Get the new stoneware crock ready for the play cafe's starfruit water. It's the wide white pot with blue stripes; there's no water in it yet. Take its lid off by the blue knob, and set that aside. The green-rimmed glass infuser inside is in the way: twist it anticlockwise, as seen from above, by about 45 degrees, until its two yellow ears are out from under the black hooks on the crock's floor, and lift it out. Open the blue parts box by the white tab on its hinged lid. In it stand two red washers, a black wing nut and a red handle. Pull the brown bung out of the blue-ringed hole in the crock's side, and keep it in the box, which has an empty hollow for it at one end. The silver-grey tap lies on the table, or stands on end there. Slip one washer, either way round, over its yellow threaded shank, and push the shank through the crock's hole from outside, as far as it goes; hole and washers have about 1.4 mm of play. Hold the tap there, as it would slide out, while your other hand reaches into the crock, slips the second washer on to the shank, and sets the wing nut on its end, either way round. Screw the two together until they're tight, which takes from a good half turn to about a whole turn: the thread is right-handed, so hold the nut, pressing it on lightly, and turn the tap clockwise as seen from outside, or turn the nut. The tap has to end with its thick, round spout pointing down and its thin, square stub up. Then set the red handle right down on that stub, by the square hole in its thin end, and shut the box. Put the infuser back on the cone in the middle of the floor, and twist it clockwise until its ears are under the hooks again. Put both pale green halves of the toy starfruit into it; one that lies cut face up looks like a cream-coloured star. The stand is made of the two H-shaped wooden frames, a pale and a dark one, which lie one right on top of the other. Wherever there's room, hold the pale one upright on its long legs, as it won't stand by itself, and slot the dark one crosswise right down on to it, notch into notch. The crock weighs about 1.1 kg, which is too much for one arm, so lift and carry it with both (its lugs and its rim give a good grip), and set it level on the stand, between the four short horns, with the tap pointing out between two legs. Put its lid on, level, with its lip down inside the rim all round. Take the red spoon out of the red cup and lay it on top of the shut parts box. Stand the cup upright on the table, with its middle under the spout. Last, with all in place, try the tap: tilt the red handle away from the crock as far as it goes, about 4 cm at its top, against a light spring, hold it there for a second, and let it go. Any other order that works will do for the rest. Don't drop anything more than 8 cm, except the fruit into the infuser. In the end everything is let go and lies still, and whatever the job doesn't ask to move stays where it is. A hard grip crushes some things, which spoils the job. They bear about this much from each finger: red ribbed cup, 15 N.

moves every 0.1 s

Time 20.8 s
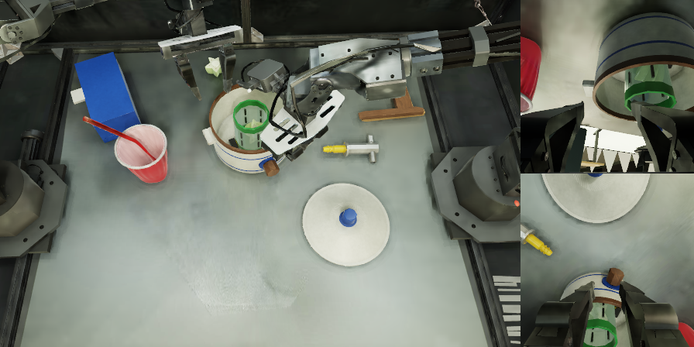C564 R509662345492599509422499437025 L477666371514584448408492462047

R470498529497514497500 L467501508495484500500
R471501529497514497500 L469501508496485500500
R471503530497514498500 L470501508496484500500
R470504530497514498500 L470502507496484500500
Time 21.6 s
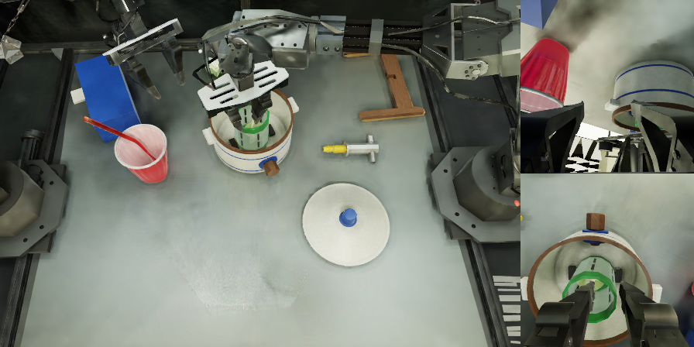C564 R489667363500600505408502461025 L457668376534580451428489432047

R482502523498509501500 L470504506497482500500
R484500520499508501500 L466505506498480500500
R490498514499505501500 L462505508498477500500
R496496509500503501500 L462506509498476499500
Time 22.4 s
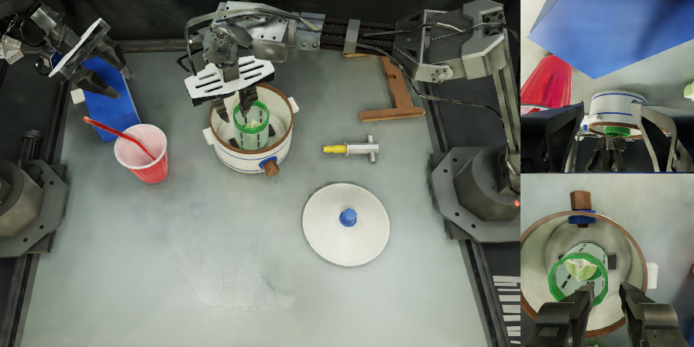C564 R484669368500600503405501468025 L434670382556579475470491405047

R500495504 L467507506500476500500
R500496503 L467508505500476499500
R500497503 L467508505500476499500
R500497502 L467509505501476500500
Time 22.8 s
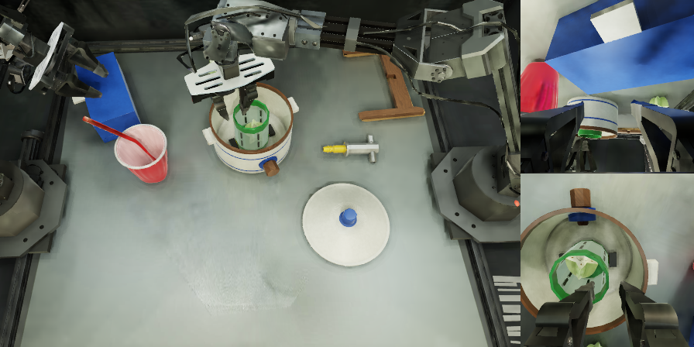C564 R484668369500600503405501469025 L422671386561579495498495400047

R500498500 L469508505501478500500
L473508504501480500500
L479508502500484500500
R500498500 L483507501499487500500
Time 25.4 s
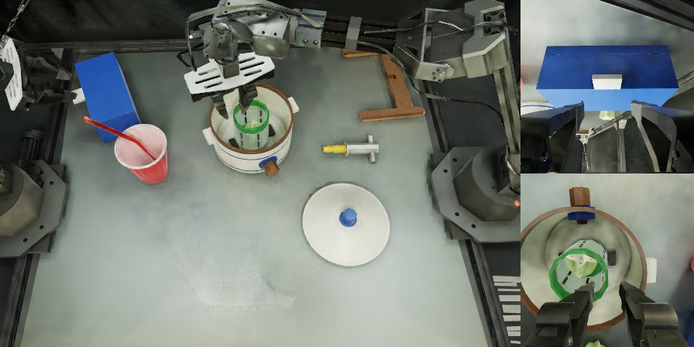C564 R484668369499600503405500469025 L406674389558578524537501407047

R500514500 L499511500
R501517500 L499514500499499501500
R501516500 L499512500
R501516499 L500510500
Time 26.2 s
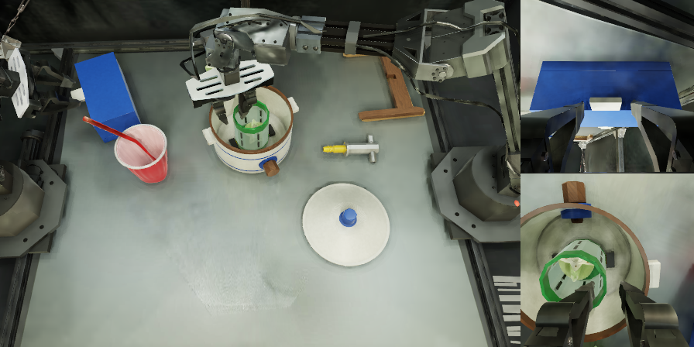C564 R483673370497600504405498469025 L405680389557579524538501407047

R502518499 L501506499
R503520499499500497500 L501506499
R503517499499500497500 L501505499
R503515499499500497500 L501503499
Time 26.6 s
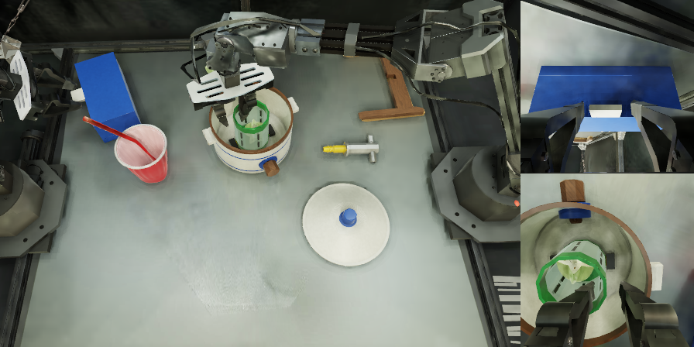C564 R483674370497600504405498469025 L405682389557579524538501407047

R503513498 L501501499
R503513498
R502512498
R502511498
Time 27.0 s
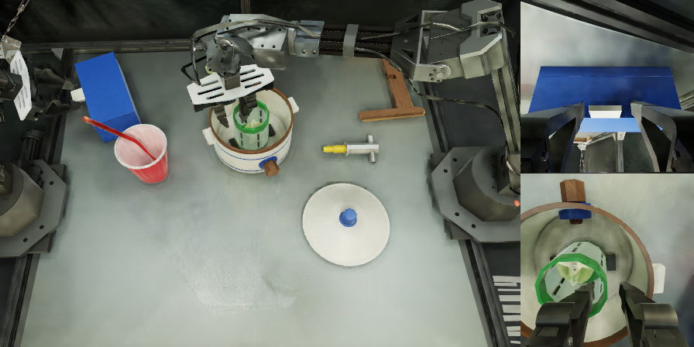C564 R483676370498600504405499469025 L405682389557579524538501407047

R502508499
R501505499
R501503499
hold
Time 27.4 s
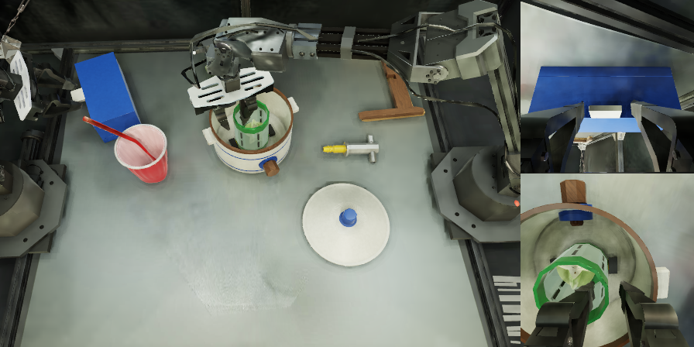C564 R484678370499600503405500469025 L405682389557579524538501407047

hold
hold
L501500499501500500495
L501500499500500499495
L501500500500500500495
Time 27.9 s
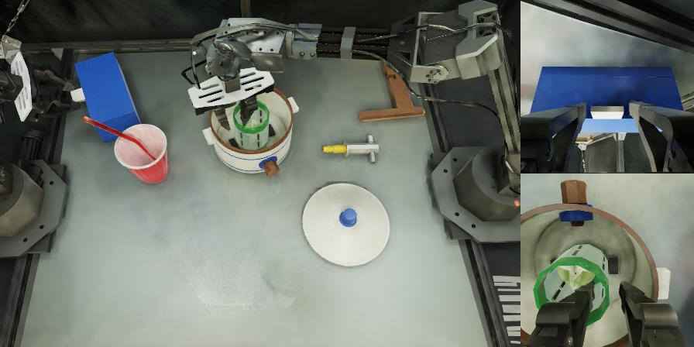C564 R484678370500600503405501469025 L405682389557579523538500407043

L500500501500500500495
L500499501501500500495
L499499501501499500495
L499500501500499500495
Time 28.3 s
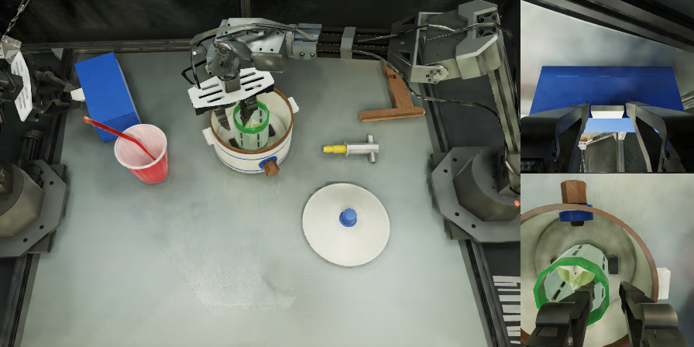C564 R484678370500600503405501469025 L405682389557579524538500407036

L500500500500500500495
L500500499500500500495
L500500500500500500495
L500500500500500500495
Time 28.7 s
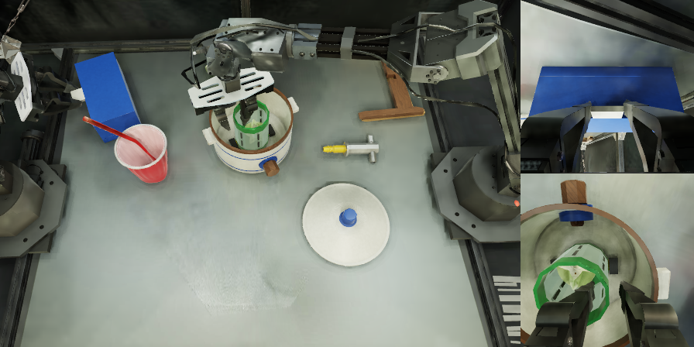C564 R484678370500600503405501469025 L405682389557579524538501407032

L500500500500500500495
L500500500500500500495
L500500500500500500509
hold
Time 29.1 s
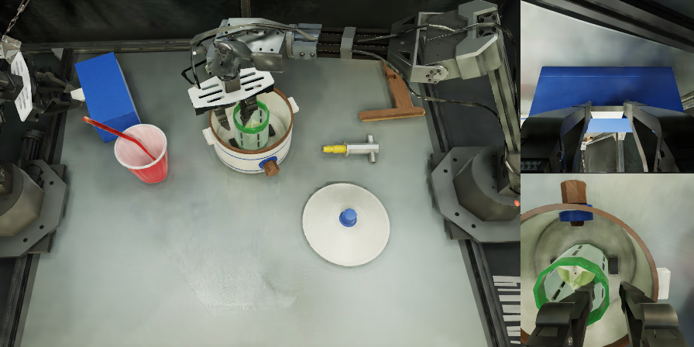C564 R484678370500600503405501469025 L405682389557579524538501407032

hold
hold
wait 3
R499500499500500500475 L501497501499500503500
R500500500500500500475 L503494501498500505500
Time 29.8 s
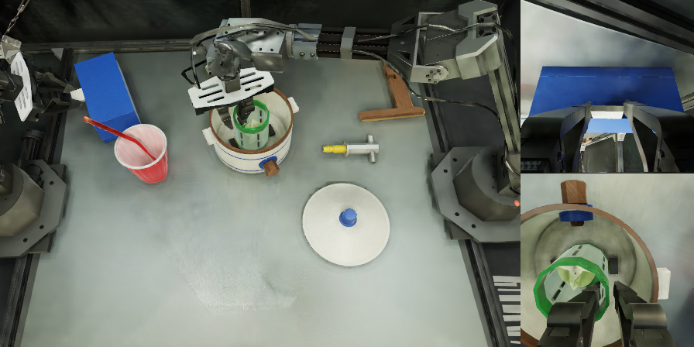C564 R484678369500600503405501469008 L405682389555580523539500408032

R499500500500500500488 L508486504496501511500
R500500501 L512481505495501515500
R500500500 L516477508495502519500
L518476509495504521500
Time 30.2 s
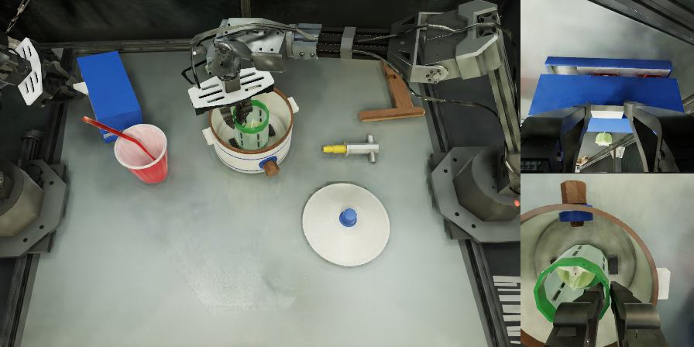C564 R484678369500600503405501469005 L409678390540590515541497409032

L521476511495504522500
L522478511495504522500
L523482511494503522500
L524483512494503522500
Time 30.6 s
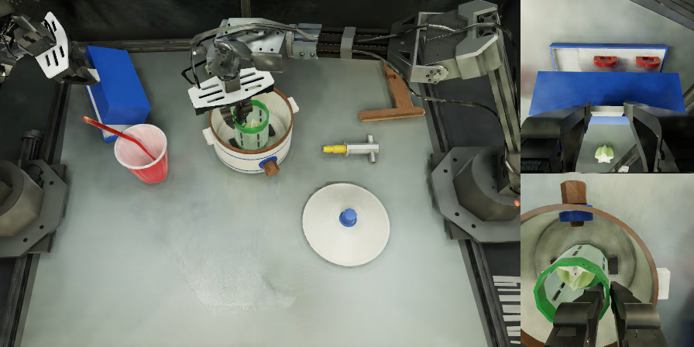C564 R484678369500600503405501469005 L415672393516599505540498408032

L526486513494503522500
L527488513494502522500
L528492513493502521500
L528494513493502521500
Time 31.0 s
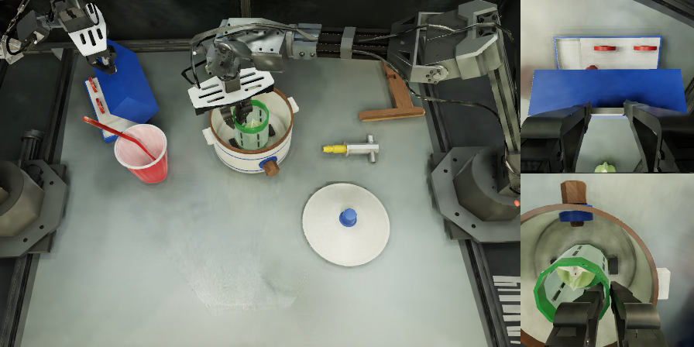C564 R484678369500600503405501469005 L424670397490599493539498408032

L526496512494501520500
L523498510495501517500
L519498508496501514500
L515497506497500511500
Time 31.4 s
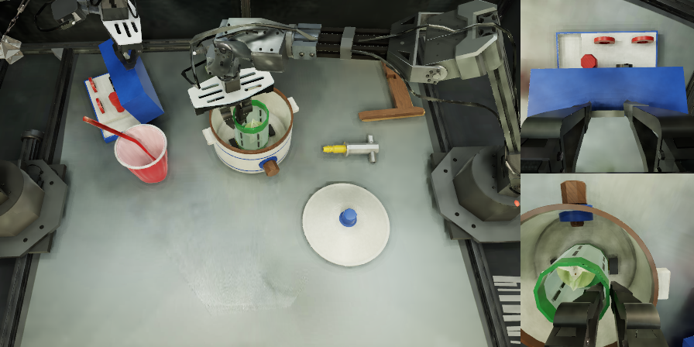C564 R484678369500600503405501469005 L430671399470594485539498408032

L512498506498500509500
L510497505499500507500
L509497504499501505500
L508497504499501505500
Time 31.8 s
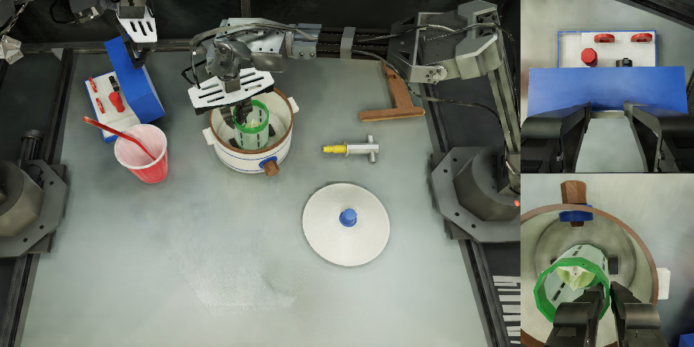C564 R484678369500600503405501469005 L433672401461590481539498408032

L508496504500500505500
L509496503500500505500
L506496503500500503500
L504495502
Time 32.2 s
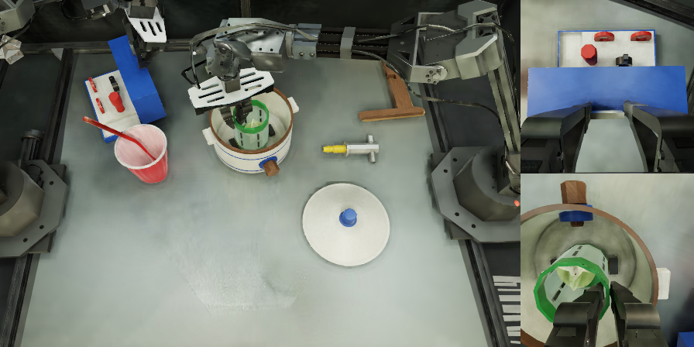C564 R484678369500600503405501469005 L434673401457588479539498408032

L503494501
L502494501
L502493501
L502493501
L502493501
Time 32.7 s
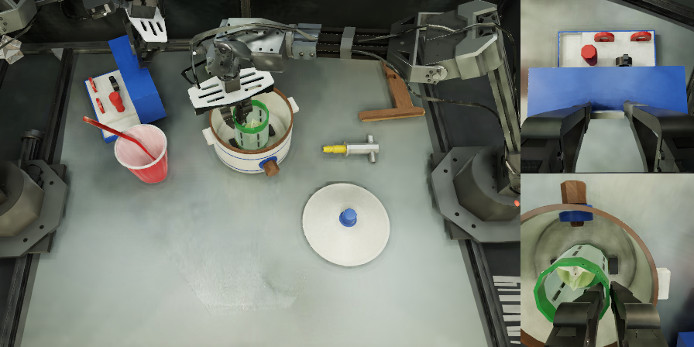C564 R484678369500600503405501469005 L434673402456587479539498408032

L502495501
L502495500
L501496501
L501496500
L500496500
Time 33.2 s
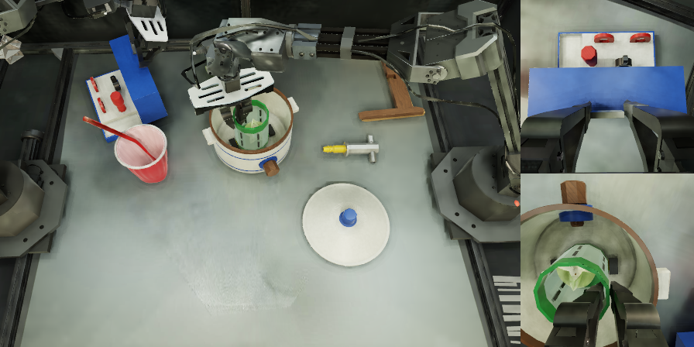C564 R484678369500600503405501469005 L435672402456588480539498408032

L500497501
L500498501
hold
hold
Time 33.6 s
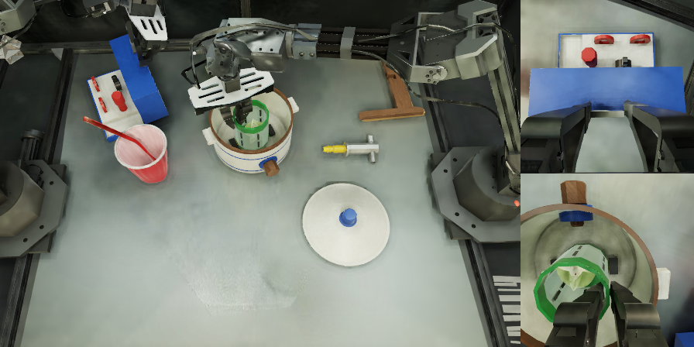C564 R484678369500600503405501469005 L435672402457588480539498408032

hold
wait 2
R501500500500497500496 L500500500500500500518
R501500499500494500496 L500500500500500500518
R501500497500488500496 L499497500500500501510
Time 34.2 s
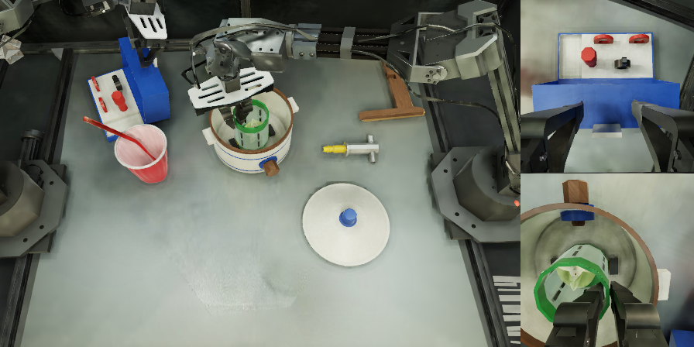C564 R484678369500600503406501465005 L435671402457588481539499408049

R502500495500483500496 L499493499
R504500494500480500496 L499485499
R505500492500478500496 L500480499
R505500492500477500496 L496480497
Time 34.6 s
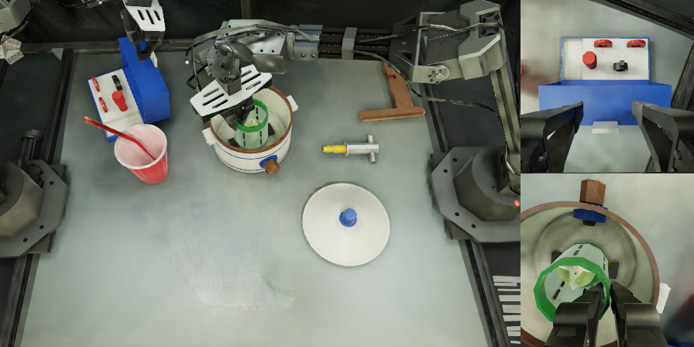C564 R483678368498600503417500444005 L435665402457588481540500408049

R506500492500477500496 L493484496498500501500
R507500492500477499496 L482489492498498501500
R507501493500477499496 L471494488498496501500
R507500494500480500496 L461499487498493501500
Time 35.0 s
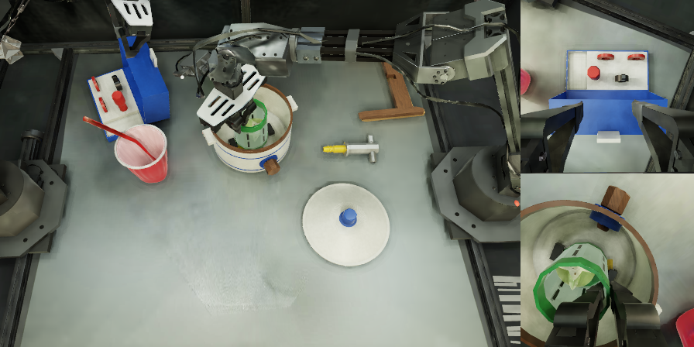C564 R484678365497600503436500423004 L429660399457588480541500409049

R508500495500482500496 L456503487498491502500
R507500496500485500497 L461505488497491502500
R508500496500484499497 L461505487498491501500
R508500496500482499497 L459505487498490501500
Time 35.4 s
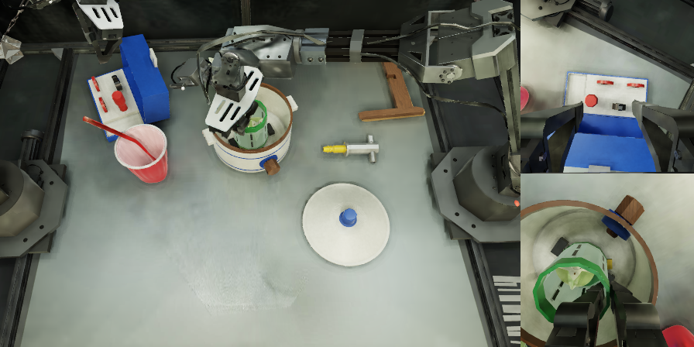C564 R485678362497600502453500412004 L417659394460589477549500413049

R507500497500486499497 L468505490498491501500
R508500497500487499497 L474506492498493501500
R508500497500485499497 L478507492498494501500
R508500497500487499497 L484506494498496501500
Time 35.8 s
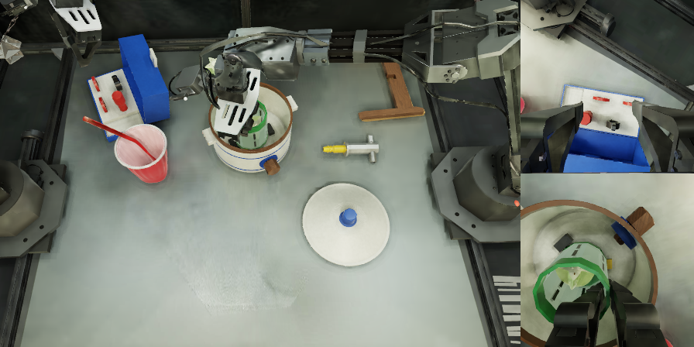C564 R486678361496600502469501405004 L409658392462589475555500417049

R507499498500490499497 L490507496497497502500
R506495498500495500497 L494507497497498502500
R505490498 L495507497497498502500
R504477498 L495507497497498502500
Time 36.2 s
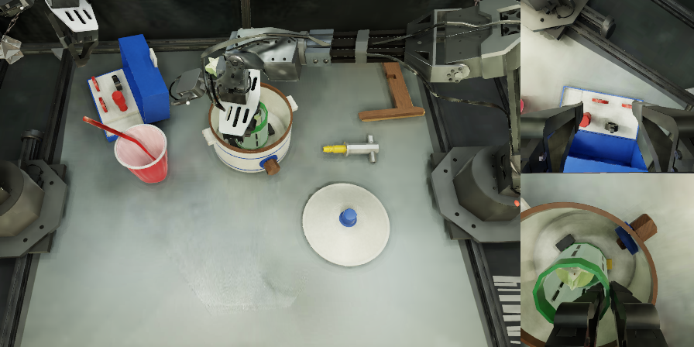C564 R487678360498600502475501403004 L408658391463589475556500417049

R504464498 L495507498497498502500
R501451499 L496506498497499502500
R499445500 L498506499
R497450499500499503497 L499504499
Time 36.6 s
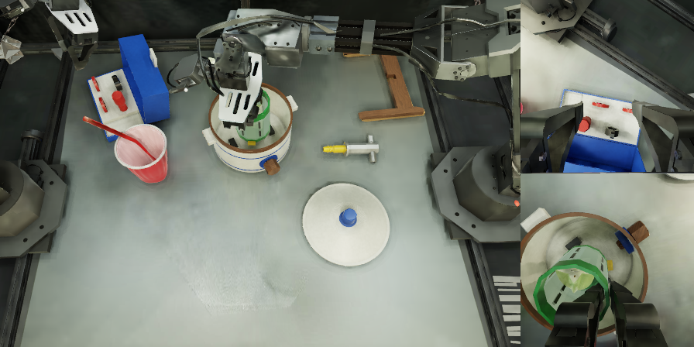C564 R488667360500600502475502403004 L407660391462588472557499418049

R498450499500499503497
R499448499500499504497
R499459498500499504497
R501466505500499504497
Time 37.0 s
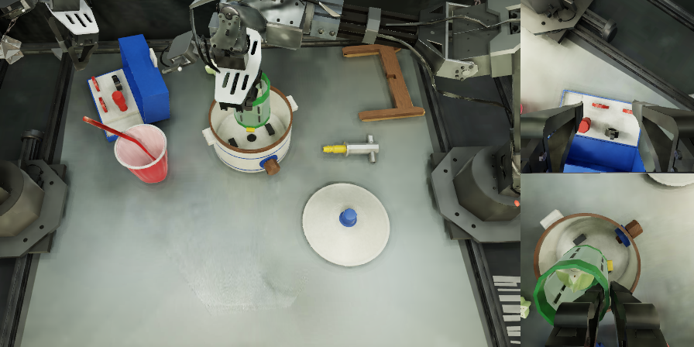C564 R488655361500600502475502403004 L407660391462588472557499418049

R503468510500499504497
R508473523500500503497
R513479534500501503497
R512484533500501503497
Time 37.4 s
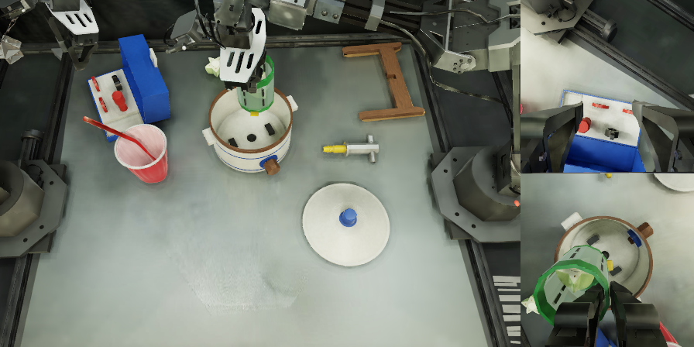C564 R491651369501600502476502403004 L407660391462588472557499418049

R513485534500501504497
R513485534500500504497
R514485537500500504497
R510486528500501504497
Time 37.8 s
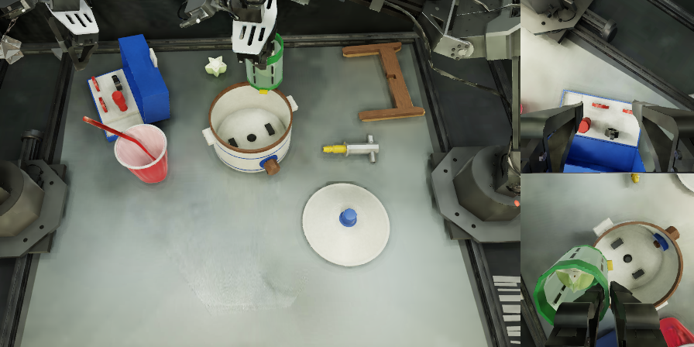C564 R495650381500600502475502403004 L407660391462588472557499418049

R510489528500501504497
R510492530500500503497
R511493534
R511507534
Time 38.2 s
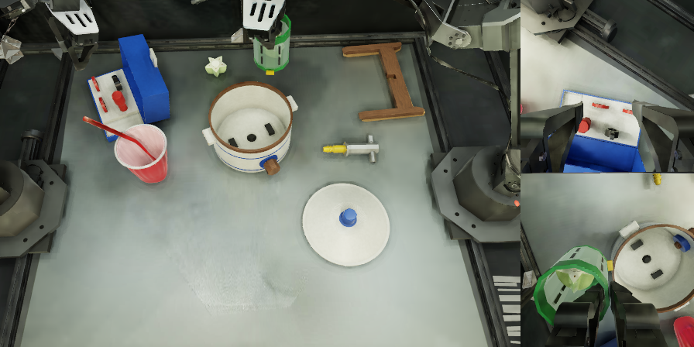C564 R499649392499600502475502403004 L407660391462588472557499418049

R510519530
R506520519
R503527508
R501534503
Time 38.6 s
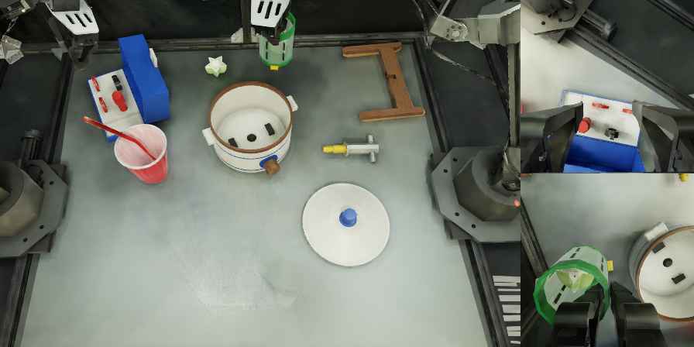C564 R501658400498600503474502404004 L407660391462588472557499418049

R500539502
R500526500
R501523501499498501497
R502522500
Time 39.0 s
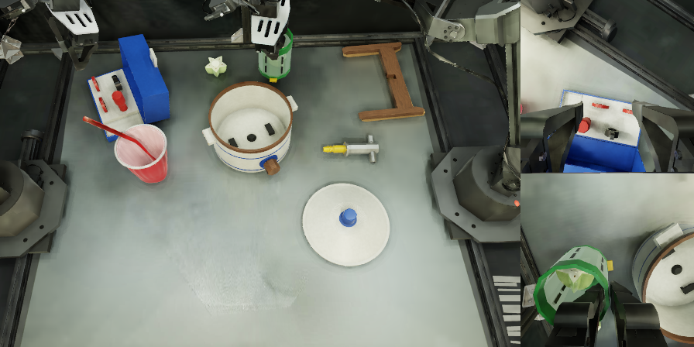C564 R501668400498600503475502403004 L407660391462588472557499418049

R502523501
R501520501
R501513499
R501510499
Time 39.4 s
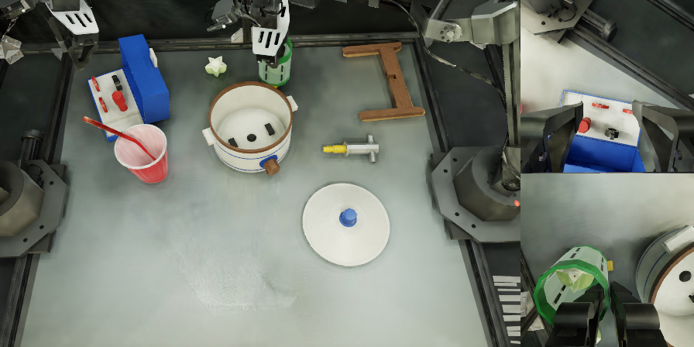C564 R501674400498600503476502403004 L407660391462588472557499418049

R501509499
R501510499
R501509499
R501508499
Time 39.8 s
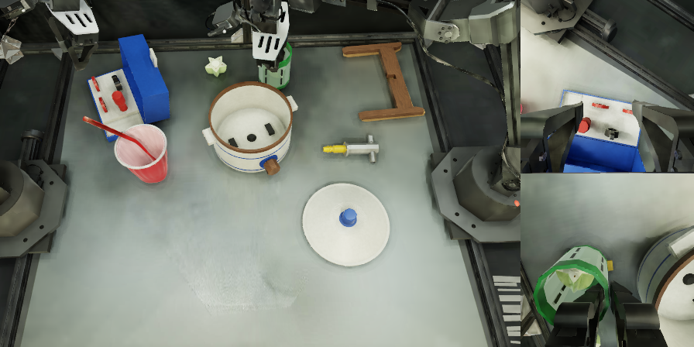C564 R501677400497600503476502403004 L407660391462588472557499418049

R501508499
R501508499
R502505499
R502503499
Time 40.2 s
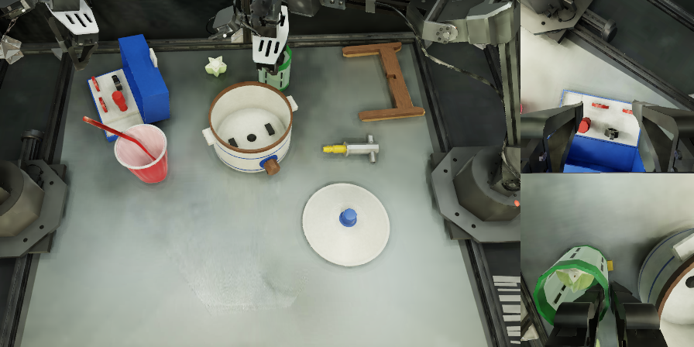C564 R501679400497600503476502403004 L407660391461588472557499418049

hold
R502501499
R502501499
R502501499
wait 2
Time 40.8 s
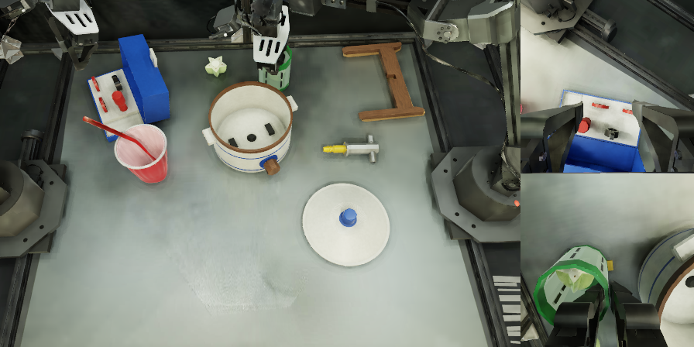C564 R501679400497600502476501403004 L407660391461588472557499418049

hold
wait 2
R500500500500500500521 L504500498500502500495
R500500500500500500521 L508501495500505501495
R499494500500500500515 L516502491499511501500
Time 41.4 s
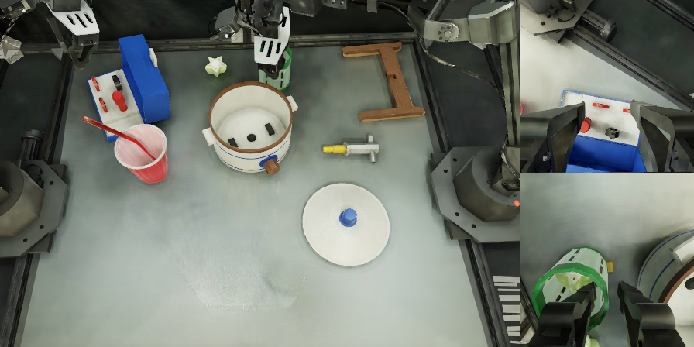C564 R502680400497600502476501403022 L408660390461588473555499417045

R499488500 L523503487499517502500
R499479500 L529504485498520502500
R496471501 L531503483498522503500
R502468501502503502500 L532502484498522502500
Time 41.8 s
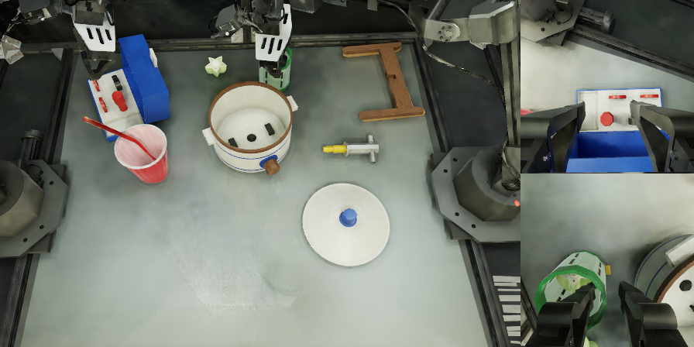C564 R503677399500600500475500403024 L417662386453586480534497406045

R508468500503506502500 L534501483498522502500
R520471499504512503526 L534501484498522501500
R531477497504516502526 L534501483498522501500
R524484500503512502515 L523500488499515501500
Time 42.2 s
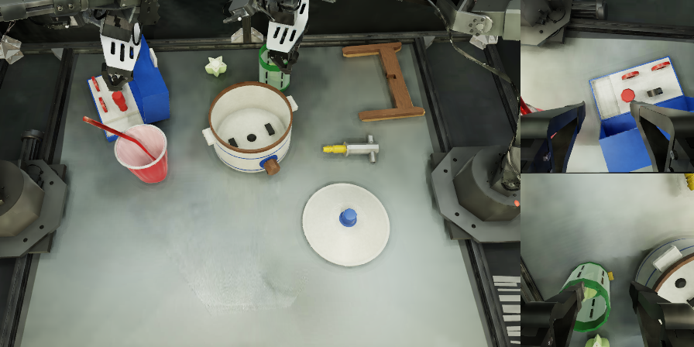C564 R510669399499600503463502407048 L428663380447584490510494401045

R526487500504513502500 L522499488499514501500
R531488498504516502500 L525499488499515501500
R527488498504514502500 L523499489500514500500
R530488500504515503500 L527499485500516500500
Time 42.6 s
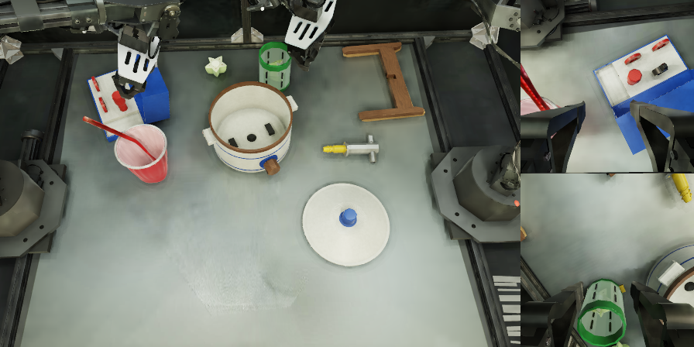C564 R521666399499600506448504415049 L435664377445583497493492401045

R534489499504517503500 L530499485500517500500
R527491500504514503500 L525499487500514500500
R529493500504515503500 L527499485500516500500
R533496498505517504500 L532500483499518500500
